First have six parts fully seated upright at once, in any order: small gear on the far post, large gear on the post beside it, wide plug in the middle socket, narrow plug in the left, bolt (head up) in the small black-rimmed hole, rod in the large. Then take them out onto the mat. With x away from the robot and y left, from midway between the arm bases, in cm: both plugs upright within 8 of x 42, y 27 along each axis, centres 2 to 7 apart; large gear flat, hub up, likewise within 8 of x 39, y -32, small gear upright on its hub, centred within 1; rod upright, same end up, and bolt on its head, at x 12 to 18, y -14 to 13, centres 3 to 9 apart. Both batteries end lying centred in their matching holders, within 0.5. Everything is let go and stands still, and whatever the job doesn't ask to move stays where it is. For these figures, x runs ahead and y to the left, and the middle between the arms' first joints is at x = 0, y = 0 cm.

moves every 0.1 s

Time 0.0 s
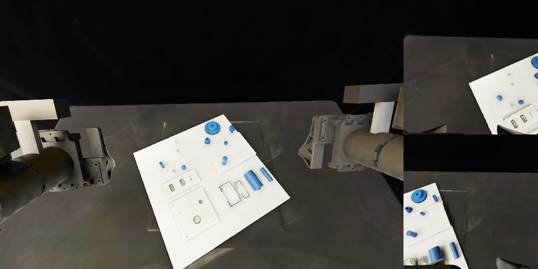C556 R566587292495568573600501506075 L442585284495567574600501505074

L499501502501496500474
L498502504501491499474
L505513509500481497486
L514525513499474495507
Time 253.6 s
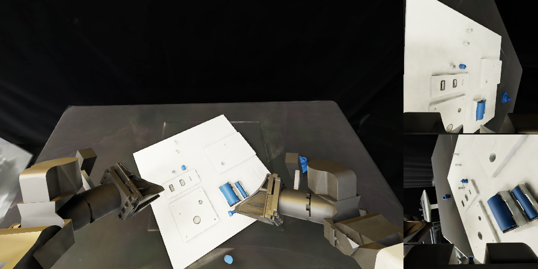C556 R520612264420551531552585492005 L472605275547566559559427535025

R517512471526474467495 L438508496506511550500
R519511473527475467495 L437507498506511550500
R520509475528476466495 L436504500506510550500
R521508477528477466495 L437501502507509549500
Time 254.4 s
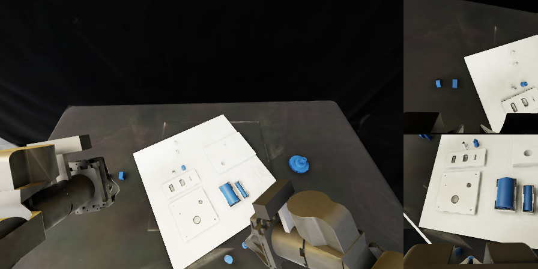C556 R526617248444577531574528561005 L444605277500577564599492511025

R513503488527482475495 L483493501505501513500
R508514490521486482495 L490497501503500507500
R507527491514490486495 L494499500503500504500
R508533496507495491495 L495499500502499503500
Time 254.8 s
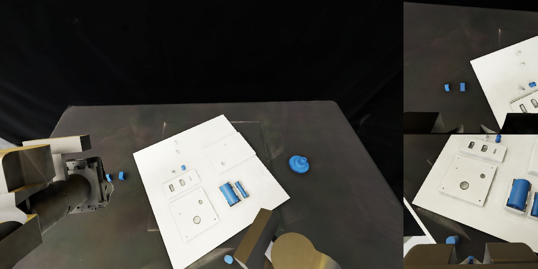C556 R526623242451580536564504577005 L441604277496576565600498509025

R505528500504498495495 L496499500502499502500
R500516503503499499495 L496500500502499502500
R498508503503499500495 L496500500502499502500
R497504503503499501495 L496500500502499502500
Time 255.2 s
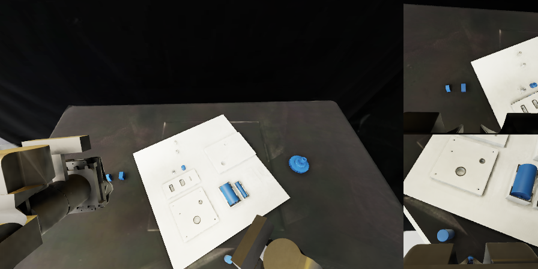C556 R528629241454581537564501577005 L441604277495575566600499509025

R497505503503499501495 L497500499
R499507502
R500508501
R501505501501499500495
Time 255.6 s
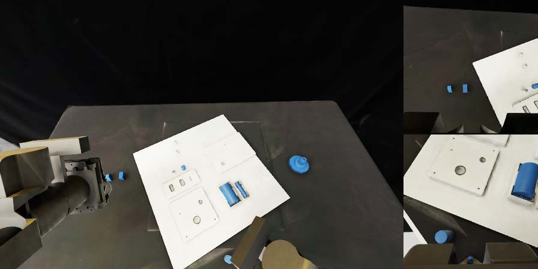C556 R528631242454581537564501577005 L440604277494574567600500509025

R500503501
hold
hold
hold
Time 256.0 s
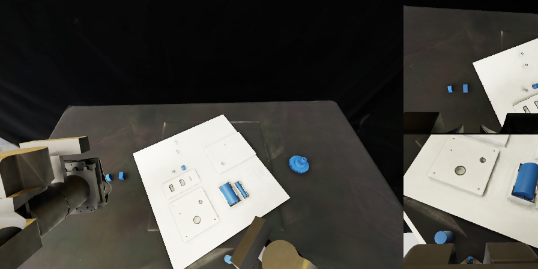C556 R528632242453580538564501577005 L440604277494574567600500509025

hold
hold
hold
R501501499
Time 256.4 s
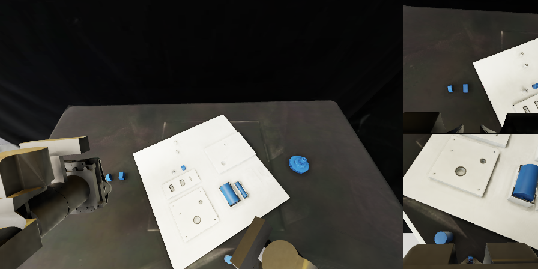C556 R527632242453580538563500578005 L440604277494574567600500509025

R502501499
R502501498
R501501498
R501501498
R502501499
R502501499
R501501498
R501501498
R501501498
R502501499
hold
R501501499
R501501498
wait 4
R500500500499500499514
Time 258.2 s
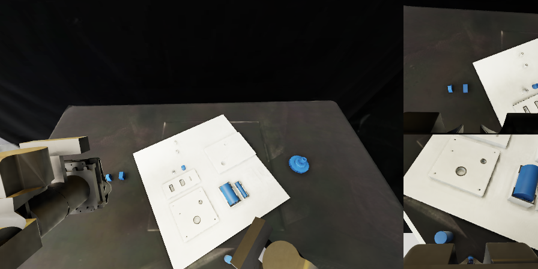C556 R528632242453580538563500578005 L440604277494574567600500509025

R500499500500500500513
R499498500500500500516
R497497502
R495495504502500503500
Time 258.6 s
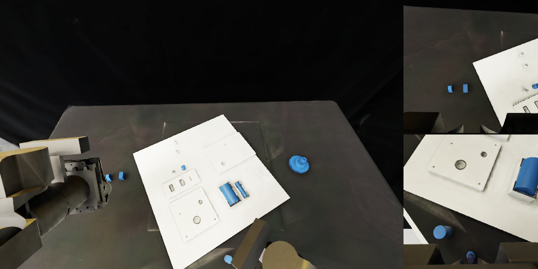C556 R529633241455582536563500578021 L440604277494574567600500509025

R494494505502500503500
R494494505503500503500
R493494505503500503500
R496493503502500502500
R499492501500500500500
R501481499
R502470498499500499500
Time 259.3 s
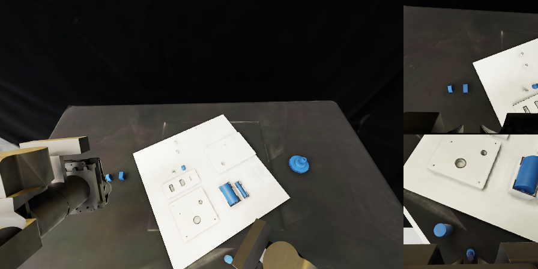C556 R530631240456582536563500578021 L440604277494574567600500509025

R503463498
R505463496
R515470488
R524474481498500497500
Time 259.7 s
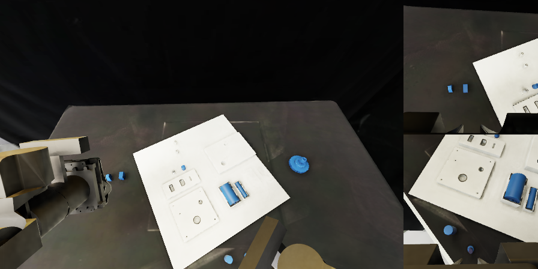C556 R530620240453580538563500578021 L440604277494574567600500509025

R520477484499500499500
R512479490501500501500
R506487495
R503493498
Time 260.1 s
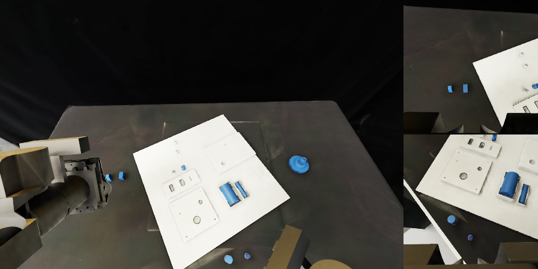C556 R534615237452579538563500578021 L440604277494574567600500509025

R501494499
R500494500
R500493500
R499493500
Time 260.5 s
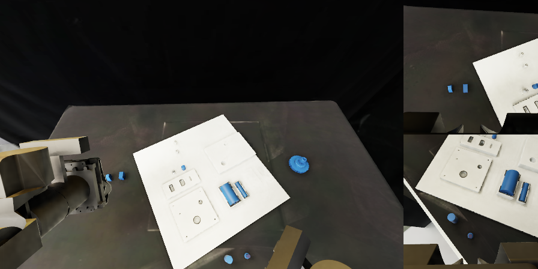C556 R535615237453580538563500578021 L440604277494574567600500509025

R499494501
R499496501
hold
hold
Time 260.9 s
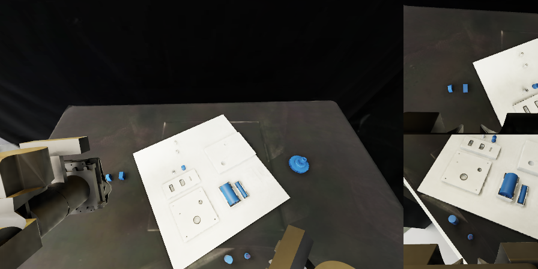C556 R534614237452579538563500578021 L440604277494574567600500509025

hold
hold
hold
hold
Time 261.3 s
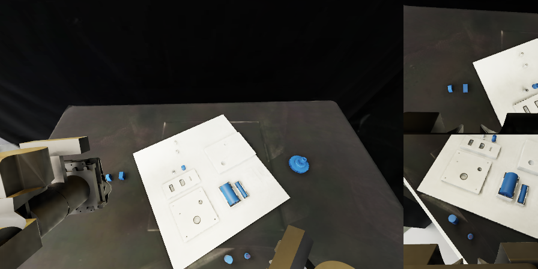C556 R534614237452579538563500578021 L440604277494574567600500509025

hold
hold
hold
hold
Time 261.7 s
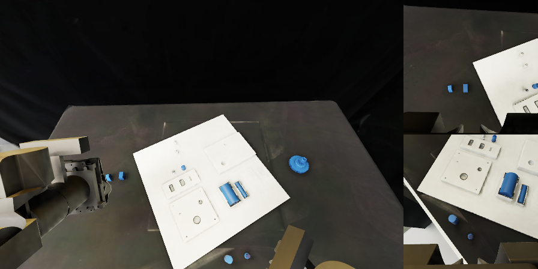C556 R534614237452579538563500578021 L440604277494574567600500509025

hold
hold
hold
hold
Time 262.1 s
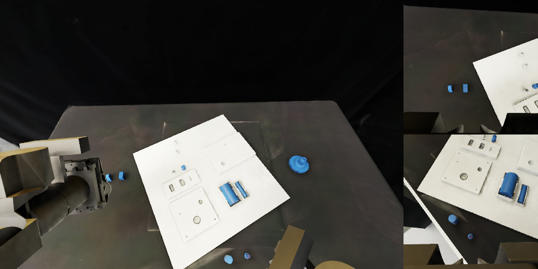C556 R534614237452579538563500578021 L440604277494574567600500509025

done
